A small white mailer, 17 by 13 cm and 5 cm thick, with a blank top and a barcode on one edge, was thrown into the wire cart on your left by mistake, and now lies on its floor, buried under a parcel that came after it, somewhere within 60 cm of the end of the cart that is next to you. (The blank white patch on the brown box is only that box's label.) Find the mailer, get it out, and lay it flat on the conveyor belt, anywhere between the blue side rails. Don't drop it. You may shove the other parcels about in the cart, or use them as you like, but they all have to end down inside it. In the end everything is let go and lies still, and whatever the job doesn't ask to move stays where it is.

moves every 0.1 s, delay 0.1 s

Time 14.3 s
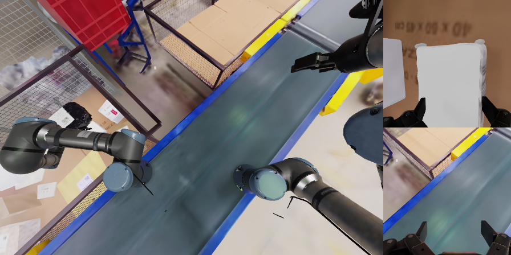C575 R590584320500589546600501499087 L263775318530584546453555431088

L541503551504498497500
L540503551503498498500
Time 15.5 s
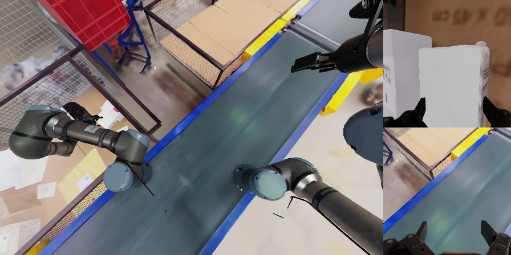C575 R590584320500589546600501499087 L282776343532581550457559432088

L505500506
L504500505
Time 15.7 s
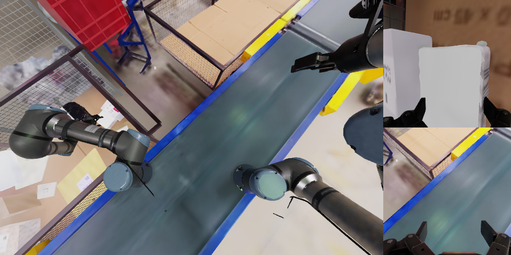C575 R590584320500589546600501499087 L282776343531581550457559432088

L504500505
L504500505
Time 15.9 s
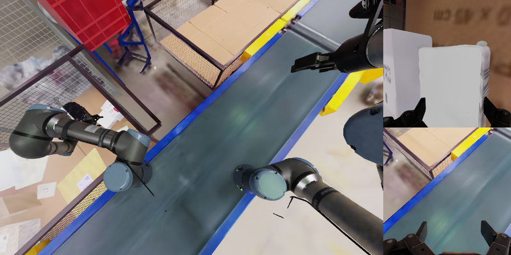C575 R590584320500589546600501499087 L282776344531581550457559432088

L504500505
L504500505
L504493505498500501500
L504486505496500502500
L504479505494500503500
L503473506493500504500
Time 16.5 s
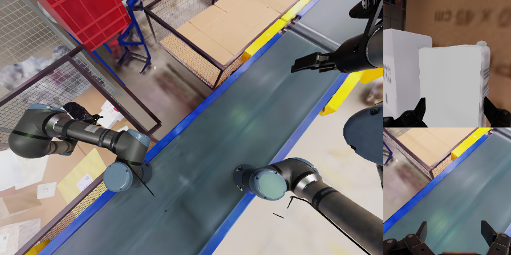C575 R590584320500589546600501499087 L283774344531582548456557430088

L503471507493500505500
L504470508493500505500
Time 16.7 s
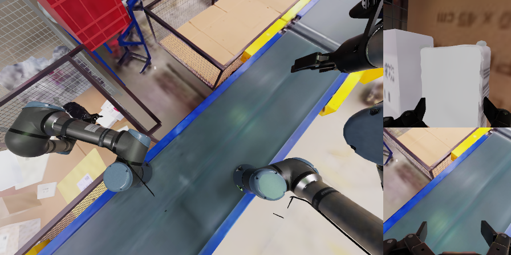C575 R590584320500589546600501499087 L283771344529584545455554428088

L506472509493500505500
L507474510492500505500
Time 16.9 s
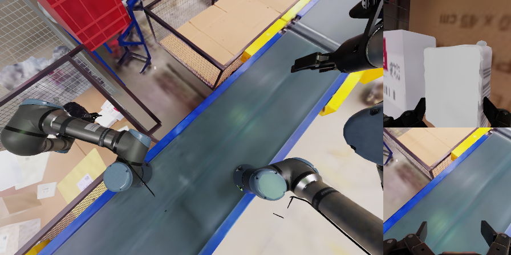C575 R590584320500589546600501499087 L283767344527586543454550427088

L508476512492500505500
L509477514492500505500
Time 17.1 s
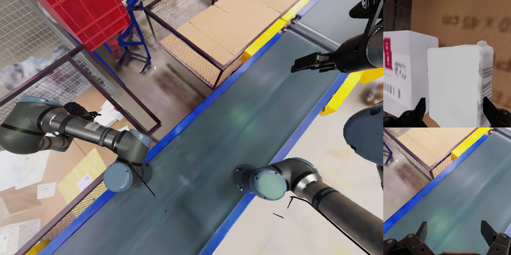C575 R590584320500589546600501499087 L283764345525588540453547425088

L511479516492500505500
L512481517492501505500
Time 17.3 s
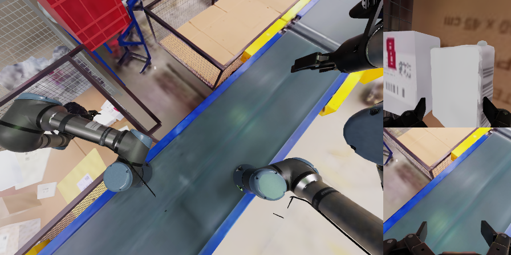C575 R590584320500589546600501499087 L284762346523590536452543423088

L513483519493501505500
L515485520493501504500
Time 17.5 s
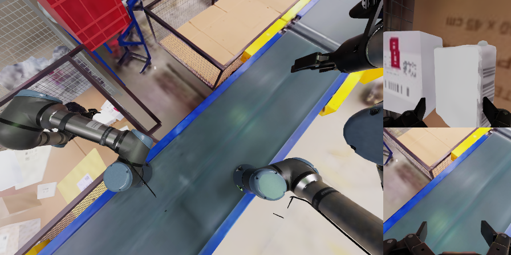C575 R590584320500589546600501499087 L284759348520592533451539422088

L516487521493500504500
L516488520492500504500
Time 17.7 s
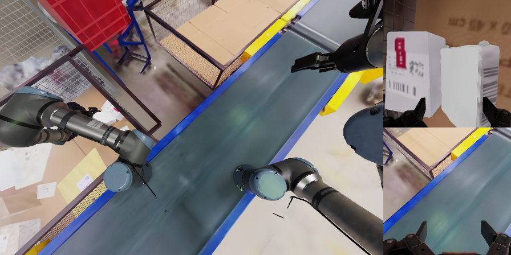C575 R590584320500589546600501499087 L286757350519593530450536421088

L512492516494500503500
L512493516494500503500
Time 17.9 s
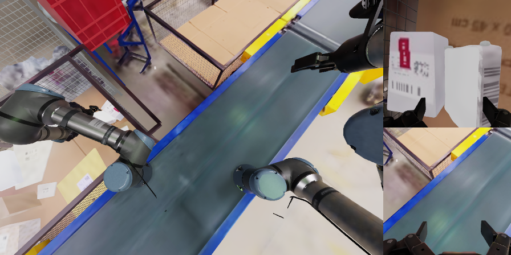C575 R590584320500589546600501499087 L287756352517595527450532420088

L513494517494500504500
L511496514495500503500
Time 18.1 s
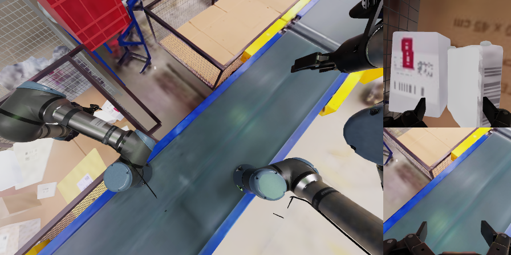C575 R590584320500589546600501499087 L288755354516596525449530419088

L512497516495500503500
L512498517494500503500
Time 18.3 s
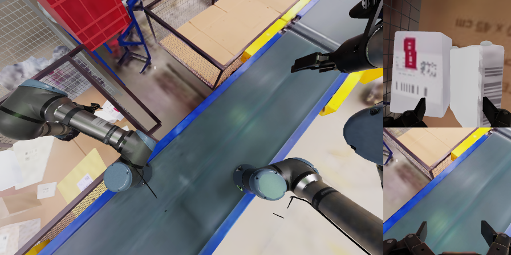C575 R590584320500589546600501499087 L289754355514596523449527418088

L511499515495500503500
L511500516495500503500
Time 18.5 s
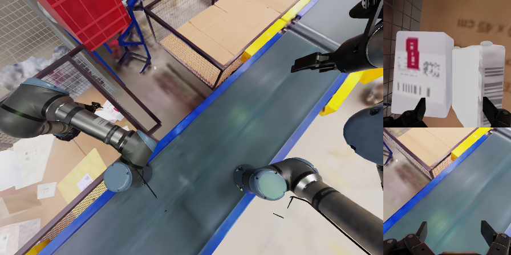C575 R590584320500589546600501499087 L291754357513597521448524418088

L512502516495500503500
L511502516495500503500
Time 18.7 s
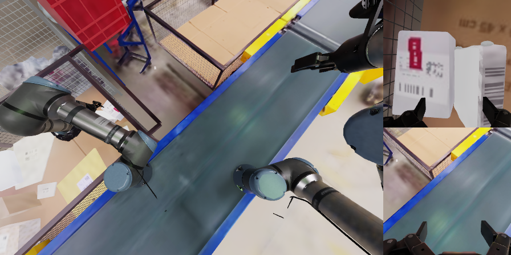C575 R590584320500589546600501499087 L292754359511598519448522417088

L510503514496500502500
L510504513496500502500
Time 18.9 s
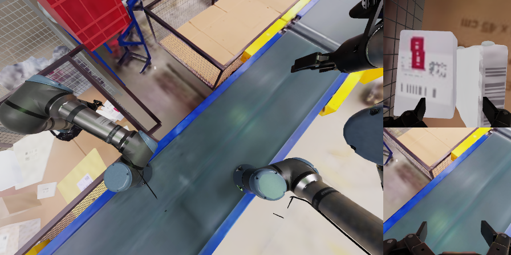C575 R590584320500589546600501499087 L293754361510598517448520417088

L509505511497500502500
L509505510497500502500
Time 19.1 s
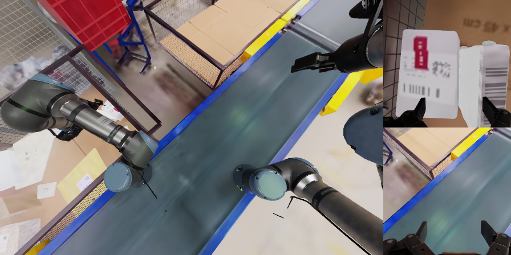C575 R590584320500589546600501499087 L294754362509598515448518417088

L508505510497500501500
L508505510497500501500
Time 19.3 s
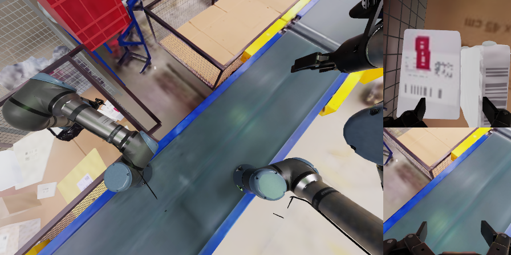C575 R590584320500589546600501499087 L294754363508599514447517417088

L506505508
L505500505
